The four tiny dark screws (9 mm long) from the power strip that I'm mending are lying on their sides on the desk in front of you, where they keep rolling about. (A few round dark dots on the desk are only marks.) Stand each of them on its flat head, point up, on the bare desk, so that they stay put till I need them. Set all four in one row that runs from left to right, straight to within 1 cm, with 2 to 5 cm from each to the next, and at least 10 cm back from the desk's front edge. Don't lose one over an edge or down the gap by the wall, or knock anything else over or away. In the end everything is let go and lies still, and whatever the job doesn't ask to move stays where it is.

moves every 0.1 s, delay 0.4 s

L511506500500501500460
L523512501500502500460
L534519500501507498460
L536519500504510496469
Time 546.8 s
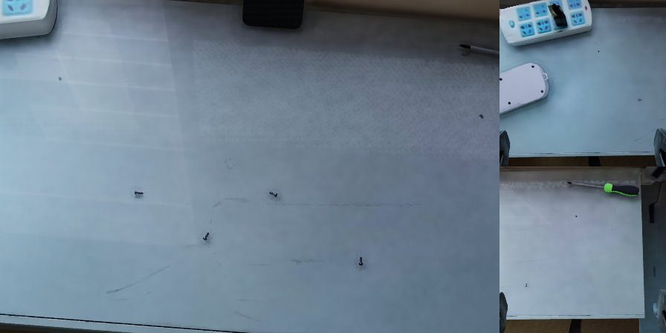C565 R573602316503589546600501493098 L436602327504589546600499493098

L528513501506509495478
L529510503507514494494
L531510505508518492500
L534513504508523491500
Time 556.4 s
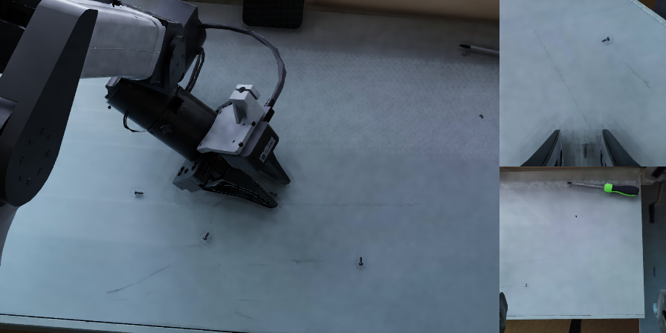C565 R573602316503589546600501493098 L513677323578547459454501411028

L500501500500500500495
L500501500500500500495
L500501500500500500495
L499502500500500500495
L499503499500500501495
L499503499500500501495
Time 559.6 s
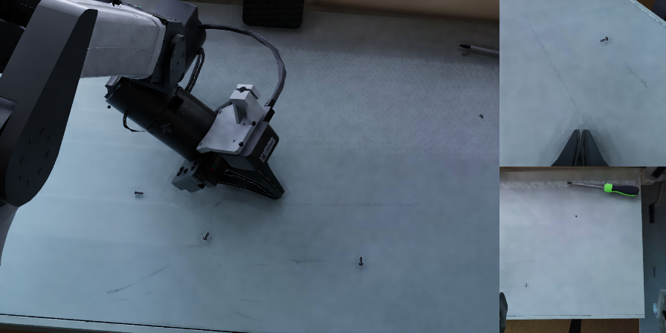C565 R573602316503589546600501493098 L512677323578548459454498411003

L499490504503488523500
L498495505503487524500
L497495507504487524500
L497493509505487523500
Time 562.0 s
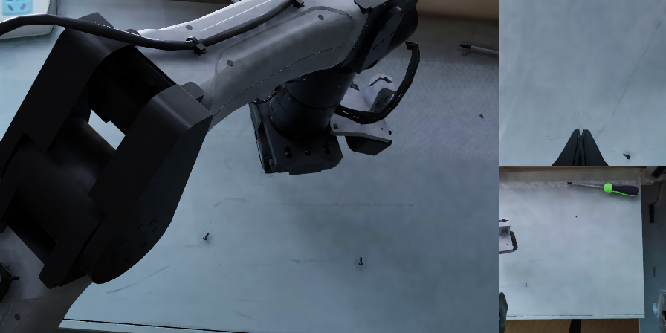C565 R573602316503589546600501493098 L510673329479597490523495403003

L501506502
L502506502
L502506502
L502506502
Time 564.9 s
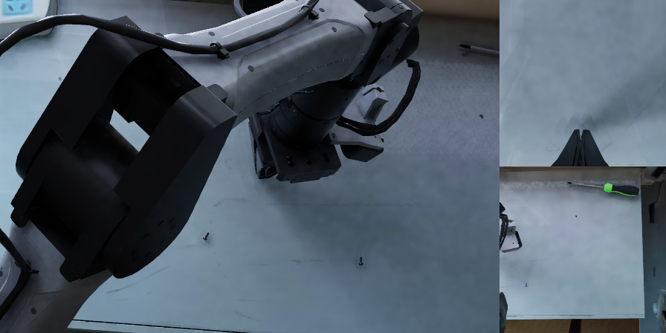C565 R573602316503589546600501493098 L508678329472596491527499404003

L501506500
L500500500
hold
hold
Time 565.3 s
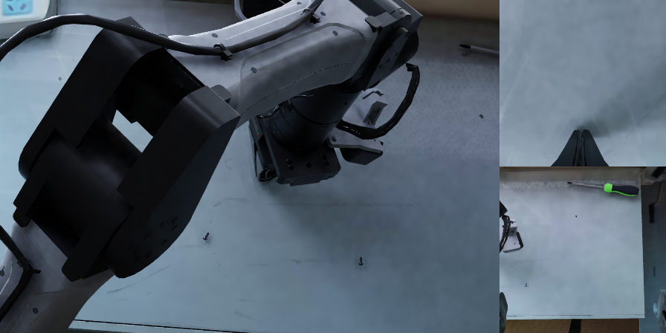C565 R573602316503589546600501493098 L508679329472596491527499404003

hold
L500500500500500500515
L500500500500500500515
L500500499499500500509
hold
L500500498
hold
L500490498
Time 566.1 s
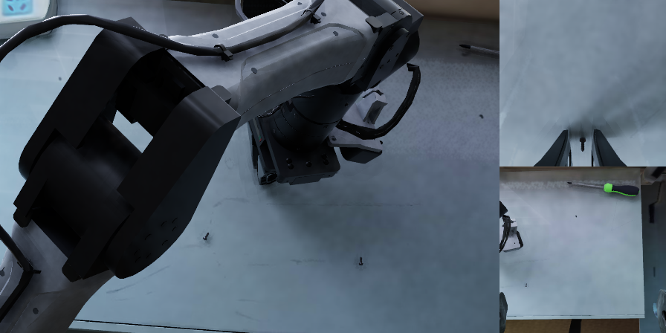C565 R573602316503589546600501493098 L508679330471596493526500404017

L500480498
L492473498499502499510
L485467498500504498510
L472468497500510495506
L462467498501515493500
L463471503503517491500
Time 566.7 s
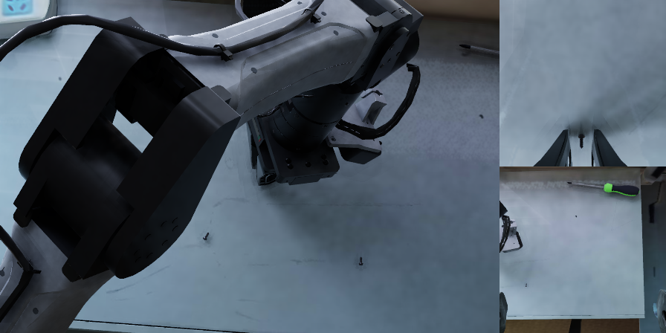C565 R573602316503589546600501493098 L508678329470595492526500404022

L466480507505518489500
L467489507505520489500
L468493506505520490500
L479491510505516491500
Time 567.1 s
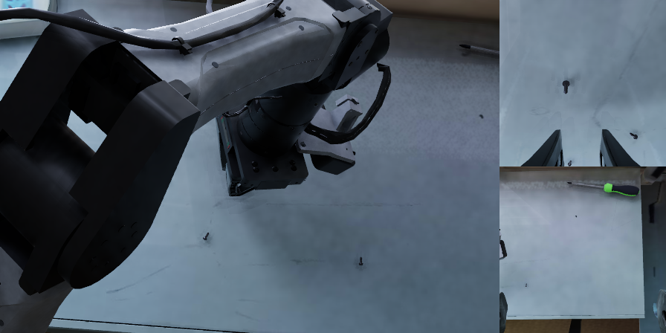C565 R573602316503589546600501493098 L496672325471595490518495402027

L485492512506513492500
L488494511506511493500
L486496506505509495500
L490493507505506495500
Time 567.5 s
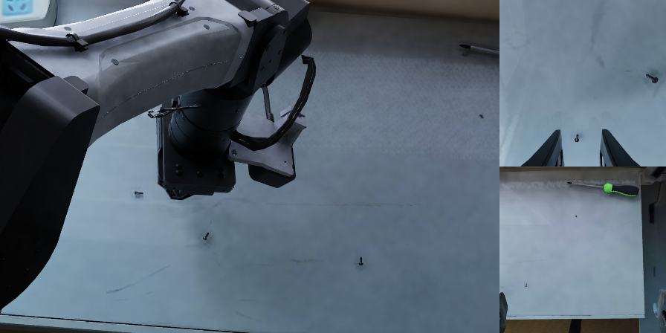C565 R573602316503589546600501493098 L483672324476597493504494400027

L494492508505505496500
L496492508505504496500
L495493506505503496500
L496492506504502497500
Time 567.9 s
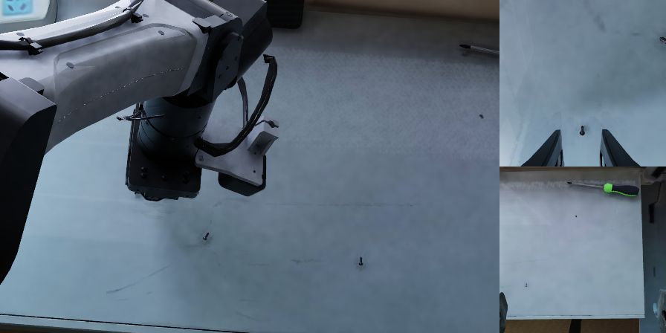C565 R573602316503589546600501493098 L478674324478597495497494400027

L497492506505502497500
L498493507505502497500
L498494506504502497500
L499493506504502497500
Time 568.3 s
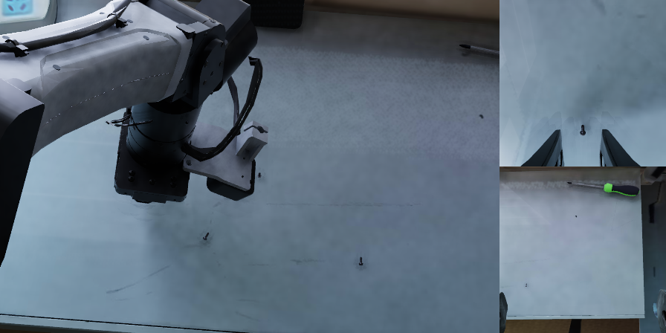C565 R573602316503589546600501493098 L476676324479598496495494400027

L500492507504501497500
L500492506504501497500
L501491506504501497500
L500491506504501497500
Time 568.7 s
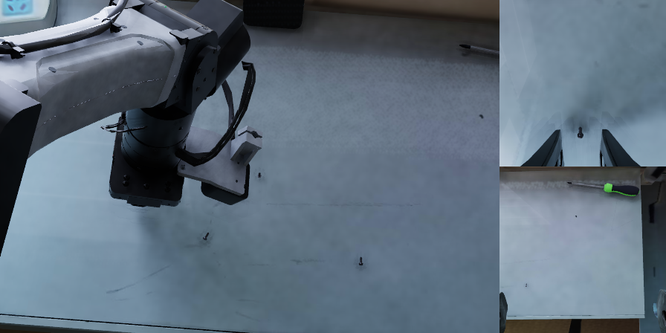C565 R573602316503589546600501493098 L476677324479598496495495400027

L500490506504501497500
L501489506504501497500
L501489506504501497500
L501488506504501497500
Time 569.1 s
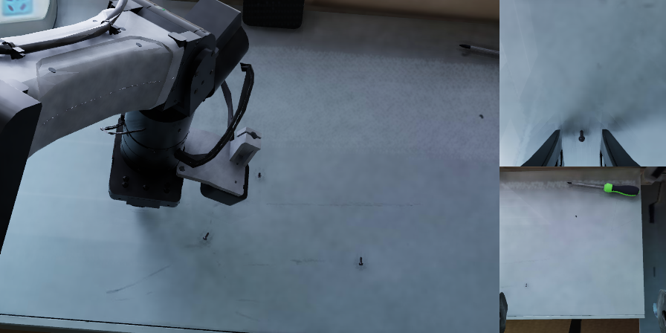C565 R573602316503589546600501493098 L476678324479598497495496400027

L501488506503501497500
L501488506503501498500
L500488506503501498500
L500488506504501498500
L500488506504501498500
L501488506503501497500
L501488506503501497500
L501488506503501497500
L501488506503502498500
L501488506504502498500
L500488506504502498500
L501488506503501497500
L501488506503501497500
L501488506503501497500
L501488506504501498500
L501488506504501498500
L501488506504501498500
L501488506503501497500
L501488505503501497500
L501489505503501498500
L500491504502501498500
L500492504502501498500
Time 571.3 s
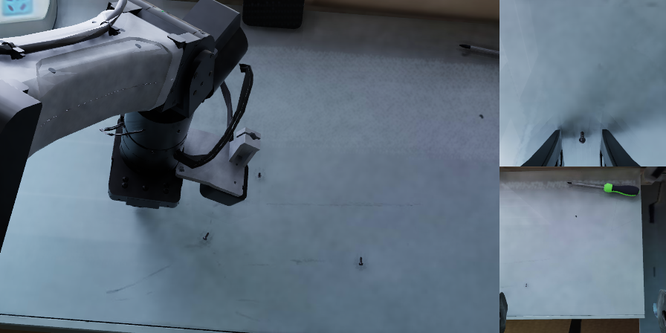C565 R573602316503589546600501493098 L476678324480598497495496400027

L500492504502501498500
L499495503
L498497501502501498500
L497498501502501499500
L497498501502501498500
L498498503503501498500
L498498503503501498500
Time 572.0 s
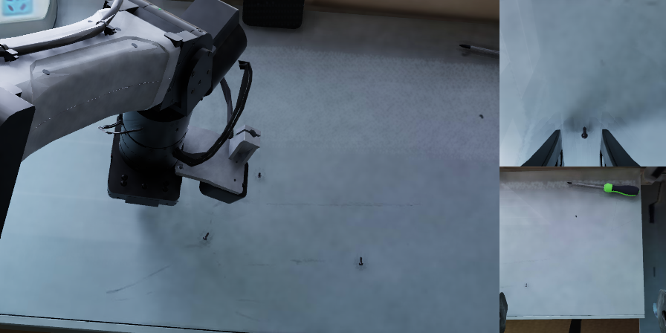C565 R573602316503589546600501493098 L475678324480598498494497400027

L499499503503501498500
L499499503
L498500503
L499500503
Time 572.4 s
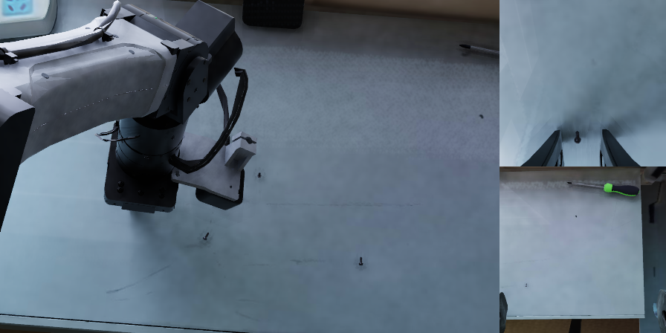C565 R573602316503589546600501493098 L475679323480598498494497400027

L499500503
L498500503
L499500503
L499500503
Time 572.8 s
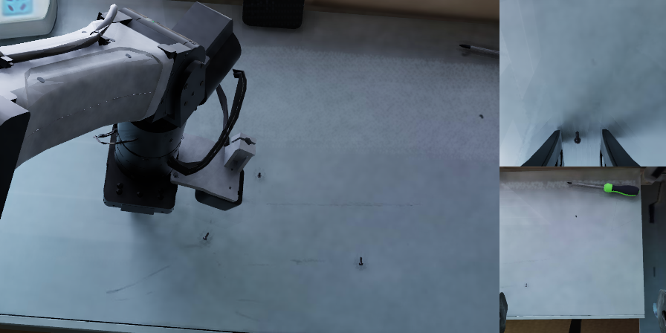C565 R573602316503589546600501493098 L475679323481598499494498400027

L499500503
L499500503
L499500503
L499500503
L499500502
L499500502
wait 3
